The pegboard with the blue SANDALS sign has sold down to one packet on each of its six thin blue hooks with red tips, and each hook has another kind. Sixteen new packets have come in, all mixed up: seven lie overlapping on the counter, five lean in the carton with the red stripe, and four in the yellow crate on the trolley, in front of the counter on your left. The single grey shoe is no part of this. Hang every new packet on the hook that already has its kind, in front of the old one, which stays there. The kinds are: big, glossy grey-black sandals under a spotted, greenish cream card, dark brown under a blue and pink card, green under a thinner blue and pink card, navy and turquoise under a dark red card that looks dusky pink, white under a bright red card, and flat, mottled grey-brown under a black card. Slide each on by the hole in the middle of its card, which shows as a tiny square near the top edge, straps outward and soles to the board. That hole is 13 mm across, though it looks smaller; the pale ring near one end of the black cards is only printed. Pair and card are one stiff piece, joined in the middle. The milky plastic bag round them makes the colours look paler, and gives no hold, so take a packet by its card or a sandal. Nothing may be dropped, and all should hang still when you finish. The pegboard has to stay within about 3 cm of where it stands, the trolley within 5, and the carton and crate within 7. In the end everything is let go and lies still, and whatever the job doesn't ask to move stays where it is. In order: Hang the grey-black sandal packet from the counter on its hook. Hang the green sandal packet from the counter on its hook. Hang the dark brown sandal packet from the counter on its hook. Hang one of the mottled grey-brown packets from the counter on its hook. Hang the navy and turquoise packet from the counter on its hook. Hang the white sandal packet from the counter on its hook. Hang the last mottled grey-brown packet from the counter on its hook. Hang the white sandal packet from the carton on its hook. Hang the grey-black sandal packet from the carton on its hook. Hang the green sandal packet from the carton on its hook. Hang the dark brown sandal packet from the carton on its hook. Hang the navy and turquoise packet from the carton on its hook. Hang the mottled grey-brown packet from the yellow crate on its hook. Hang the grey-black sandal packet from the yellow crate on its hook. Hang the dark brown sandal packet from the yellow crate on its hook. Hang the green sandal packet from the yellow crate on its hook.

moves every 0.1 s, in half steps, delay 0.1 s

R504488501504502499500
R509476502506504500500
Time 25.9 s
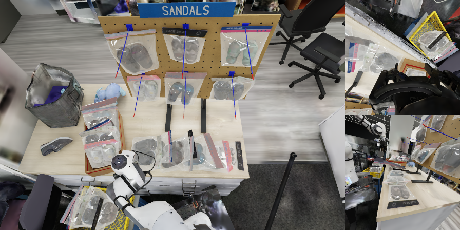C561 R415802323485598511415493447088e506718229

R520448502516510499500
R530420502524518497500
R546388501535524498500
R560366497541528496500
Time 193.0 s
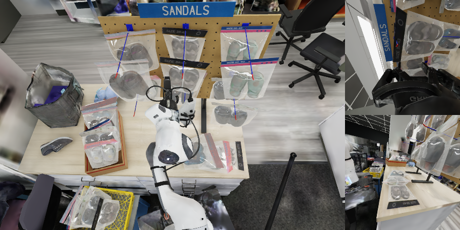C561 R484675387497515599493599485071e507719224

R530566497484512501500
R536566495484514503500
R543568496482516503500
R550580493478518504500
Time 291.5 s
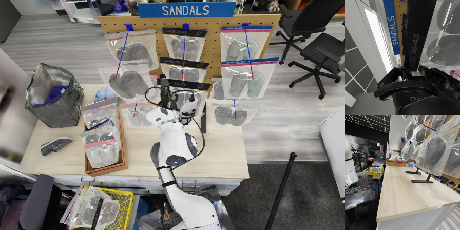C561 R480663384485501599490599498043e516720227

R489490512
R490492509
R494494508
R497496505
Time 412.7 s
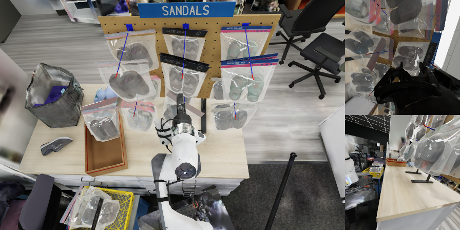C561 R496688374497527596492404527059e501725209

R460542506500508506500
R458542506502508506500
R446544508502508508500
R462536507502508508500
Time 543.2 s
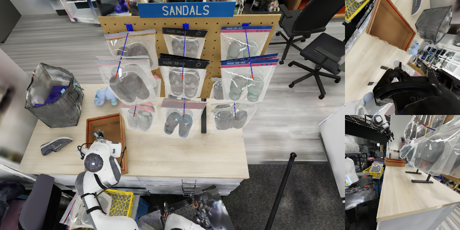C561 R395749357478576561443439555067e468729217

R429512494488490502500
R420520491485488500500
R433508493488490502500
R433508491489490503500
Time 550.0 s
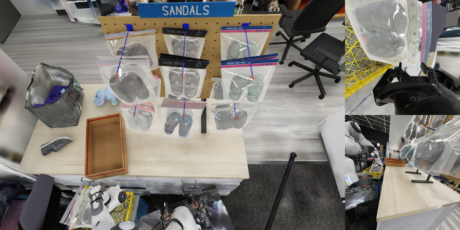C561 R336874307423562517441421519067e433754232

R496494499
R503498503
R506500505
R505502503
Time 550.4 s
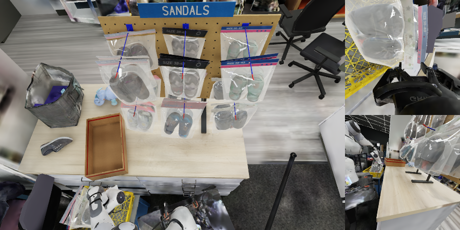C561 R334872306422561516442421519067e433754231

R504502501
R504502501
R504502501
R504502499
R503502497
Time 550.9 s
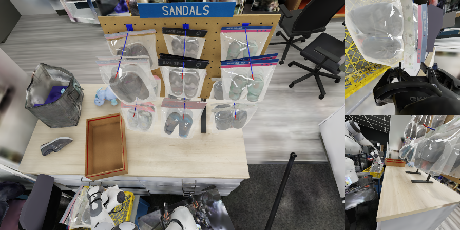C561 R335872307422561516442421519067e433754231

R501502496
R501502496
R501500496
R501500496
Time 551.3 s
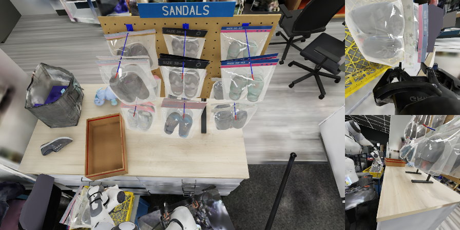C561 R335872307422561516442421519067e433754231

hold
hold
hold
hold
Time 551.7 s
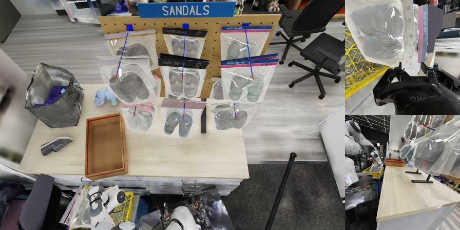C561 R335872306422561516442421520067e434754232

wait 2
R493506504501500502500
R486512510
R472524519502500506500
R459536529503500510500
R461534529502500508500
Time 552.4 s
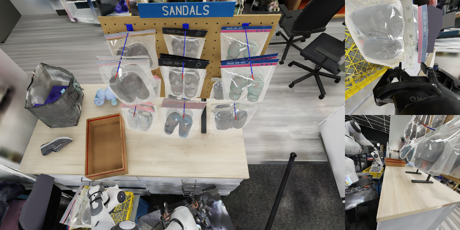C561 R334873306422560515443421520067e433754233

R455542530504500507500
R453544525506502505500
R450540521506502505500e465572494
R457534517506502505500
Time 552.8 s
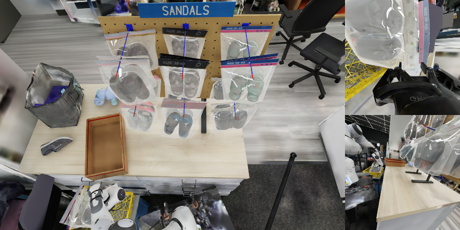C561 R330876309420558514445419520067e430759235

R461532516
R465528515
R465524517
R465524517
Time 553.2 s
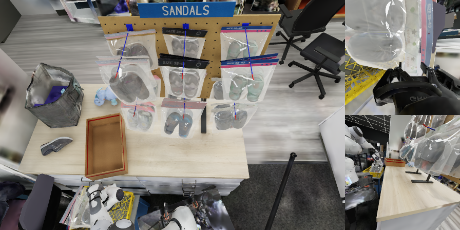C561 R327879310420558514445419519067e428763234

R469522514
R470524513
R470524513
R474522512502504501460
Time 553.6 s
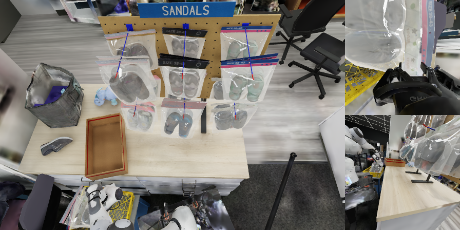C561 R324881310419557514445418519067e426766235

R478518511502504501460
R483516511502504501460
R486514510502504501460
R486512510502504501460
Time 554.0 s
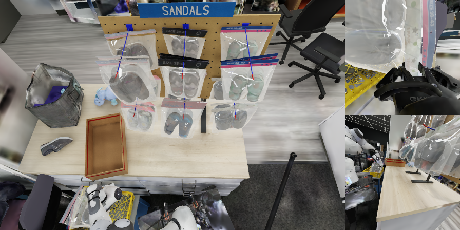C561 R323882311419557514446418518047e426768235

R486512510502504501460
R488512508502504501460
R490510507
R493508504
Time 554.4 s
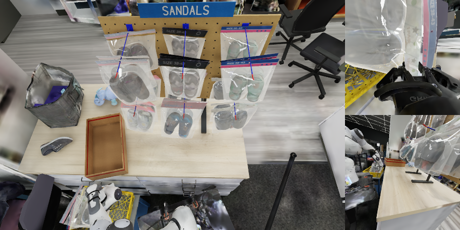C561 R322882311419557515446418519047e425769235

R496504501
hold
hold
R504500499
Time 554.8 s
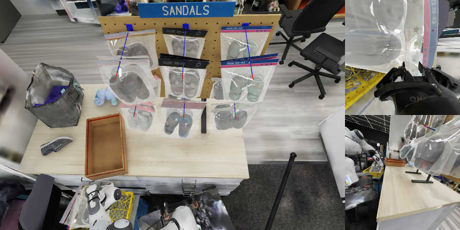C561 R321883312419556516447417519047e425771235

R506500498
R506500498
R506500498
R506500498
R506500498
R506500498
R506500498
R506500498
R506500498
R504500499
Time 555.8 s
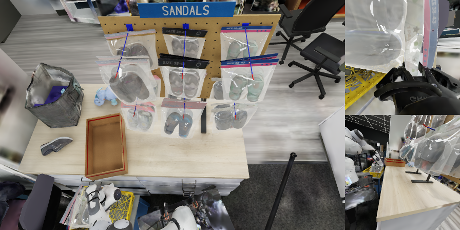C561 R321883312419556516447417519047e425771235

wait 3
R502492499
R504486499
R506462498
R510438497
R511400497
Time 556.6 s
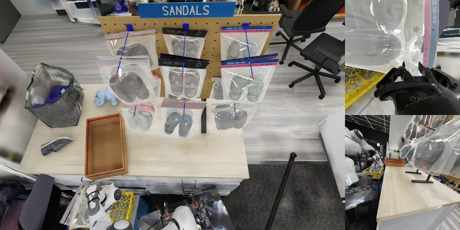C561 R322883312419557516446418518047e425770234

R513366494
R513336488497504503490
R520324484497506503490e573376484
R517362480495504504490e561402486
